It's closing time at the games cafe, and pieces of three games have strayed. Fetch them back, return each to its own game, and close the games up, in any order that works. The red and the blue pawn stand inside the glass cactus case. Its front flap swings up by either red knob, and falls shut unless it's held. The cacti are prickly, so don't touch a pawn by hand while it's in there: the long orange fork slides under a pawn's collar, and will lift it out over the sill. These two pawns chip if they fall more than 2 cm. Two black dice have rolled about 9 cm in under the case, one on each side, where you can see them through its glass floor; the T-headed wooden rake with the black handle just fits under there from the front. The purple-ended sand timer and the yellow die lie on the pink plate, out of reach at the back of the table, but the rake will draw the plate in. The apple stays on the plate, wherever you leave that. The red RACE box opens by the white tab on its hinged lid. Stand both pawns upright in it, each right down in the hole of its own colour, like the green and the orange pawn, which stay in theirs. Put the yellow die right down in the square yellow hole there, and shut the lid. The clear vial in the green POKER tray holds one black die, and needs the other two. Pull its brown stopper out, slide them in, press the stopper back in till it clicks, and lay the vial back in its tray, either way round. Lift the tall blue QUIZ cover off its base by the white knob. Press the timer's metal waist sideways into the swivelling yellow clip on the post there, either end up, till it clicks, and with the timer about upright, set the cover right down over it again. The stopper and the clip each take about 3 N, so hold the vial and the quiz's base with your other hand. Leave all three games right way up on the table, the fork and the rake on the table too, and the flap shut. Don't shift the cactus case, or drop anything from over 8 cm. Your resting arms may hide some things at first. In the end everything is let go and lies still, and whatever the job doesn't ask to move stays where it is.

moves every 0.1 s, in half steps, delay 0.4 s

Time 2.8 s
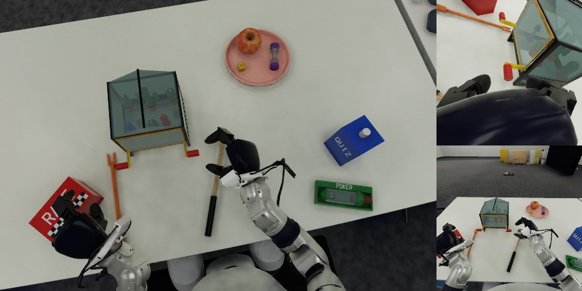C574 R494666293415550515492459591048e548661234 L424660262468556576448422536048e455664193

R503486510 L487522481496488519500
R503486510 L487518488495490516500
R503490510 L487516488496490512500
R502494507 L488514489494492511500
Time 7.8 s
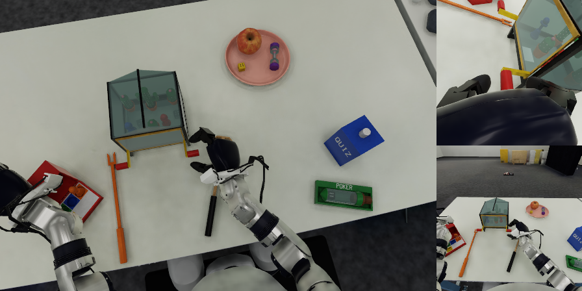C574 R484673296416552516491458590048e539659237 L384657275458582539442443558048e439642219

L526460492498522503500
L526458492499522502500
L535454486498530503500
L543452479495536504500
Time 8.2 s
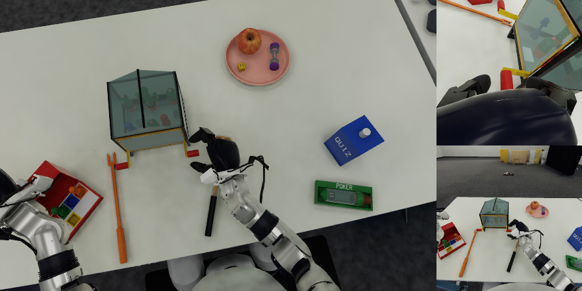C574 R484673296416552516491458590048e539659237 L386648274460582540449444565048e435640214

L552454476494542505500
L558458476494544505500
L559462474495544506500
L559462474496544505500
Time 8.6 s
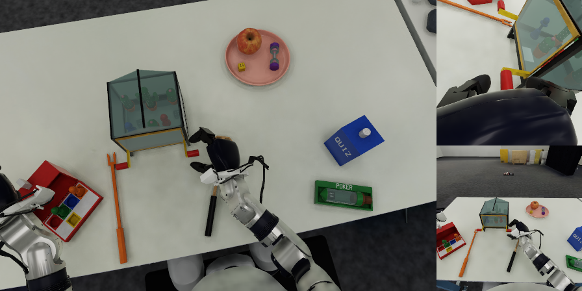C574 R484673296416552516491458590048e539659237 L391644271463584540462447576048e433638205

L559464474498542506500
L557464473500542507500
L559466471500542507500
L559464471500544507500
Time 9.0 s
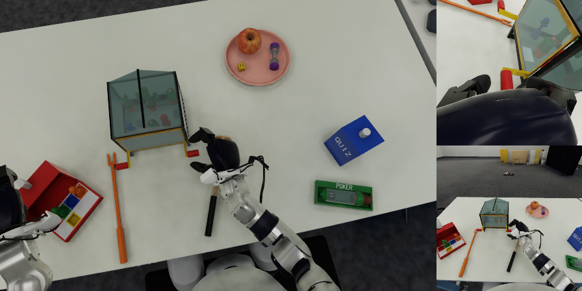C574 R484673296416552516491458590048e539659237 L400642264470587540485455588048e431634193

L559464471500544507500
L557466470498542509500
L554474470497542508500
L550482470495542506500
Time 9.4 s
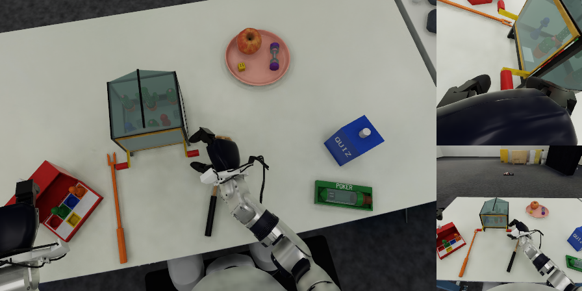C574 R484673296416552516491458590048e539659237 L410642258477589539509462592048e432631183

L544494470495542506500
L540504472494540505500
L535516476492540507500
L529524477492540507500
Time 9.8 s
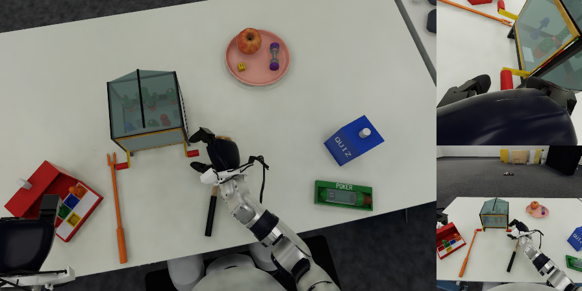C574 R484673296416552516491458590048e539659237 L420640252483590539535469588048e433630178

L524536481491540508500
L520546483490540507500
L519550484490540507500
L519554484488538506500
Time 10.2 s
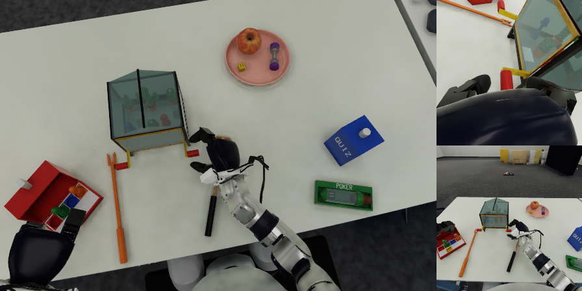C574 R484673296416552516491458590048e539659237 L428644247488592537558476578048e434629176

L519556484488538506500
L516556485488538506500
L516558485488538506500
L515554483486534505500
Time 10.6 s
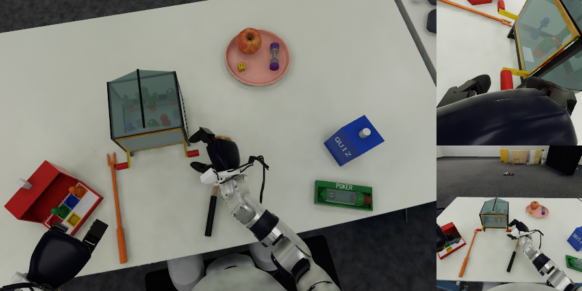C574 R484673296416552516491458590048e539659237 L432653244491594533577486562048e433630178

L511540486490524503500
L507532490493516502500
L505524496497512500500
L504518501498510499500
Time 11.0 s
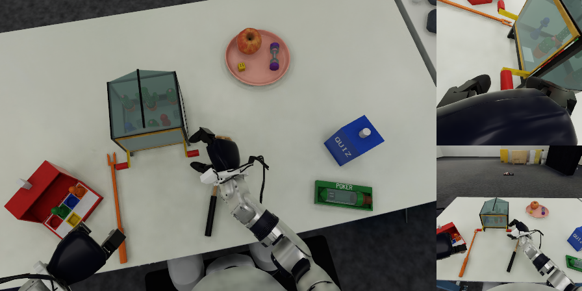C574 R484673296416552516491458590048e539659237 L436663242493596528591494541048e432633182

L503514500500508497500
L502512501500506497500
L500510503501504498500
L502508504501504498500
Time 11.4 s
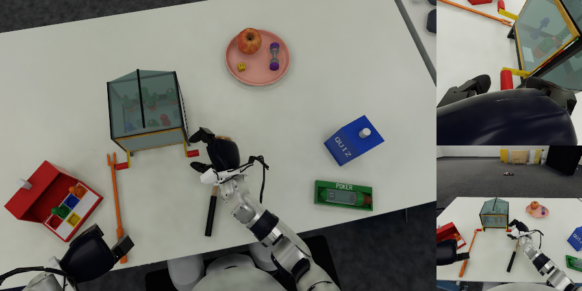C574 R484673296416552516491458590048e539659237 L437670240493597523595499530048e432635185

L502508504501504498500
L501502506
L501498506
L500492507505498496500
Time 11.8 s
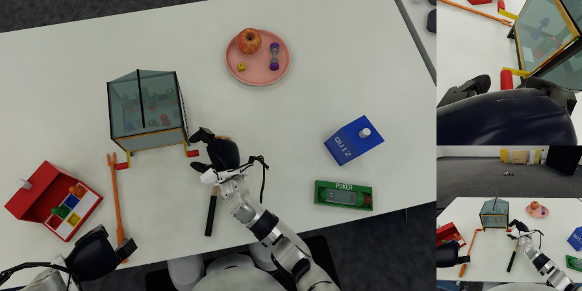C574 R484673296416552516491458590048e539659237 L438674239494598521597501525048e432636186

L500490507505498496500
L500490507504498495500
L500490507504498495500
L501492506
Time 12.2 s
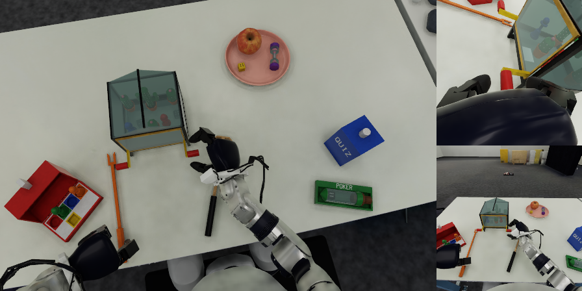C574 R484673296416552516491458590048e539659237 L438676239494598520597502523048e432637186

L502494501
L500496503
hold
hold
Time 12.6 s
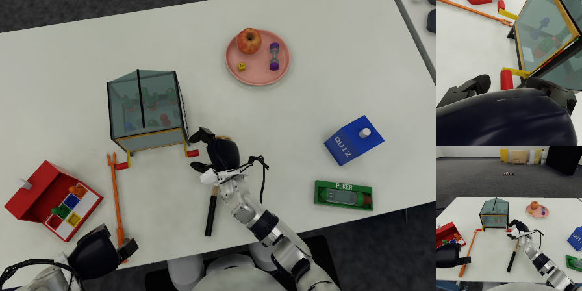C574 R484673296416552516491458590048e539659237 L438675240494598521597501523048e432637186

hold
hold
R500500500503500500460 L500510500
R500500500503500500460 L500520500
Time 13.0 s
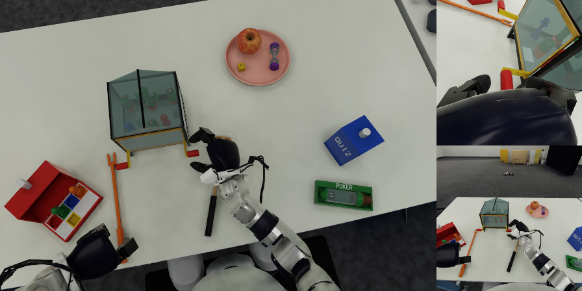C574 R484673296416552516491458590048e539659237 L438675240495598522597499523048e432637187

R500500500500500500467 L497528500
R502498501502500501483 L497532500
R502496504502502501488 L497532500
R500496503502502501488 L499532502
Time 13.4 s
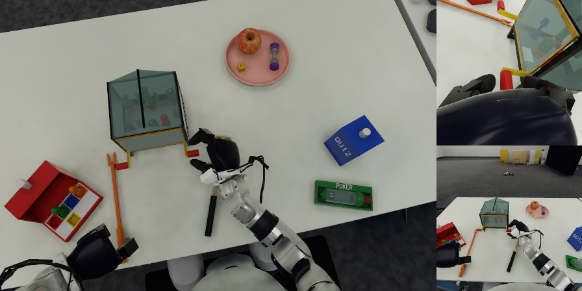C574 R483673296416552516491458590027e539659237 L439675240496598522597499523048e432637187

R500496503502502501488 L499530502e498494503
R500496503 L499526502e496490502
R500496503 L501522498
R500496503 L504520501
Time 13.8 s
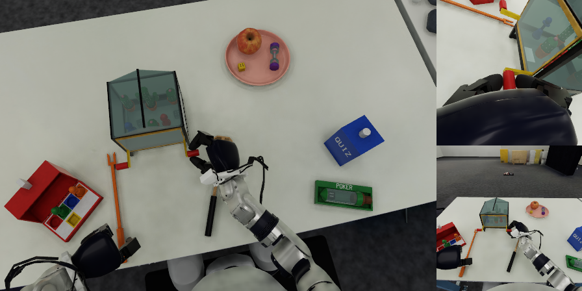C574 R483674295416552515490458590016e539659237 L438680240496598522597499523048e433639187

R502496501 L502520501
L500522500
L498518499e496492505
L498510499e495488504
